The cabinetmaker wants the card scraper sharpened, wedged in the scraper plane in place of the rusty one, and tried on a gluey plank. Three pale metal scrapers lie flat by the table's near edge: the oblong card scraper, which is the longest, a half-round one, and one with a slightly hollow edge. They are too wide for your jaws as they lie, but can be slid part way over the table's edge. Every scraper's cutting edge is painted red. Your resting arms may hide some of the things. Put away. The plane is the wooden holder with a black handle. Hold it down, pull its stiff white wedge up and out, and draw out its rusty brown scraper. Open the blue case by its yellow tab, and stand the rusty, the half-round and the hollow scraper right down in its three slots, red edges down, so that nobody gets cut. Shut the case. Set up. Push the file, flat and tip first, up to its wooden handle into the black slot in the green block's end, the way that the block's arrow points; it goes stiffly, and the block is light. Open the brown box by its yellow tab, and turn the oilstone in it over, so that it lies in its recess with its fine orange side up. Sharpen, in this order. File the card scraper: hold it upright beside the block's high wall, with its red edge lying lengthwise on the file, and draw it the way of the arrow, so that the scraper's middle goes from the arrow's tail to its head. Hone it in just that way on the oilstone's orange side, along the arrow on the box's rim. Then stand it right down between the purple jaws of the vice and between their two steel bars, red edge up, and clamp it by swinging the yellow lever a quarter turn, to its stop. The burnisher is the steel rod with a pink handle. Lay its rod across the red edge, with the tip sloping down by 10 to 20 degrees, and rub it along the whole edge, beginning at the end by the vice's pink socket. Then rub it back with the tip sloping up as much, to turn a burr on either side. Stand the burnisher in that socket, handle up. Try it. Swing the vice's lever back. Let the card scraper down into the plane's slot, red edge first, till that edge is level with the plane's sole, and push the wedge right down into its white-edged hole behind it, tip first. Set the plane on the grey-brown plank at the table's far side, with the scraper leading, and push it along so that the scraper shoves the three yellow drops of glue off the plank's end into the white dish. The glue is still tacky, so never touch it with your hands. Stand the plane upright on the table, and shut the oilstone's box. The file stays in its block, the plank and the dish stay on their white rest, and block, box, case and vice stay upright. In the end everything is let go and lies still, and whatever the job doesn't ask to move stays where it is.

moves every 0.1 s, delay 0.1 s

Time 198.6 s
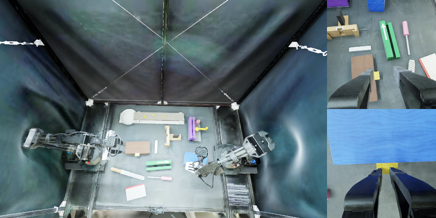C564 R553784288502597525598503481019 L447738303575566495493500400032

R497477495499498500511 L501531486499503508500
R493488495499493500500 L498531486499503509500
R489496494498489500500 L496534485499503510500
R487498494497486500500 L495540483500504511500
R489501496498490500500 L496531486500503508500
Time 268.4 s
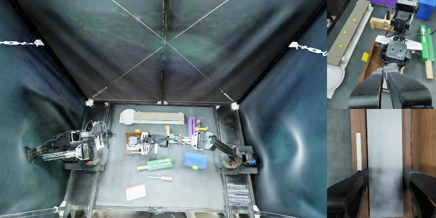C564 R457800325449586499498500600046 L432738325579555526531501405000

L501504500
L501503500
L501503500
L501503500
L501503500
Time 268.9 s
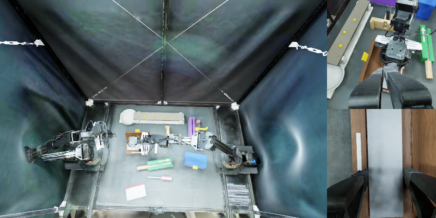C564 R457800325449586499498500600046 L432738325579555526531501405000

L501503500
L501504500
L501504500
L501503500
L501503500
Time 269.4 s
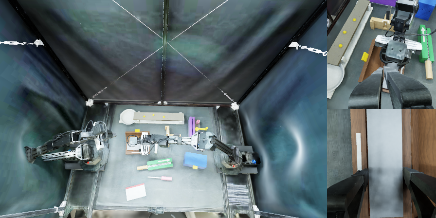C564 R457800325449586499498500600046 L432738325579555526531501405000

L501503500
L501503500
R498490501500500502490 L501503500499500501540
R496479501500500504490 L501503500499500501540
R495473500500500505490 L501503500500500501540
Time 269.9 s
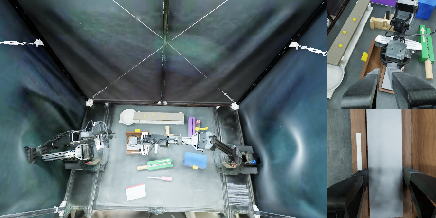C564 R457800325449586499498500600046 L432738325579555526531500405019

R494467500501500506490 L501503500500500502533
R493462501501500507490 L501503500500501502520
R492461501501500507490 L502503499500501501509
R498463503495504504490 L501502501
R503465505489507501490 L501502500
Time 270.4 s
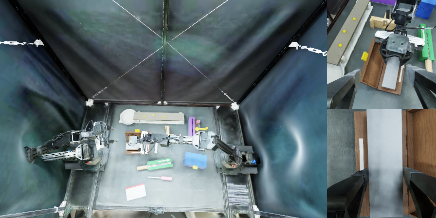C564 R457794324446584499499500600046 L432738325579555526531501405062

R507463507484510499490 L501503500
R506459509482511498490 L501502500
R507456506481510498490 L501502500
R507455502480509499490 L501502500
R508451499479508499490 L501502500
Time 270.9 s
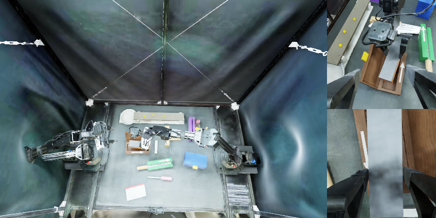C564 R462788326453587484513524596046 L432738325579555526531501405062

R508448497479507499490 L501502500
R510444497479504500490 L504504504502500509500
R511440496478503501490 L506506507504499516500
R513443497478501502490 L510502508507499518500
R514446498478500503490 L511497510510498516500
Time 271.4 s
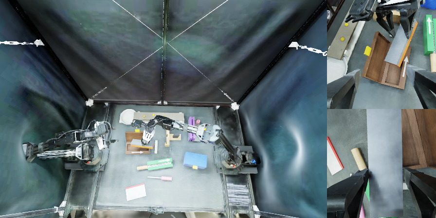C564 R468774325457581460524553581046 L433741326571564528532506405062

R513452499477500504490 L513496511513497516500
R512457500477500505490 L515496513515497517500
R511463500477499506490 L516497512515498517500
R511471500477498506490 L515497513515497517500
R511479500477498506490 L515497513515497517500
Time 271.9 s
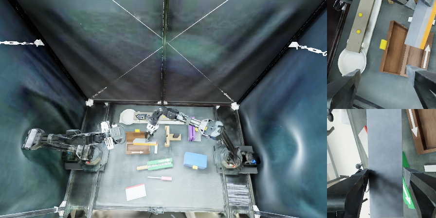C564 R474761326456562436524577559046 L438742331551574543530532410062

R511489501476498505490 L516497512515497517500
R510496503476499505490 L516497511515496516500
R509498505476499506490 L517496510516496516500
R507497511477502508490 L520493506517497514500
R507495515477504510490 L522491504519498512500
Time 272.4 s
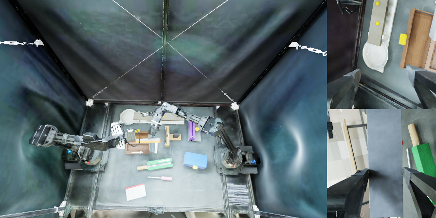C564 R479759327453535419517594530046 L444743336527573562520559422062

R506492520478506511490 L525490499520498510500
R506492523479508512490 L526489496521498509500
R506491526480509513490 L527489491522499507500
R506491529480511513490 L528490488522500505500
R504492520487507509490 L529493486523500504500
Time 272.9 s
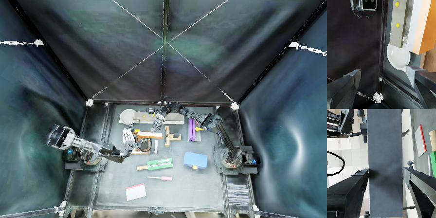C564 R481759336441503419504600500046 L455742335514555582508582443062

R503494510493503505490 L529497486523500504500
R501494502497501503490 L529504486523500504500
R500495498499500503490 L527510488521500503500
R500495498499499503490 L519507491515500501500
R500495498499499503490 L513507494511501499500
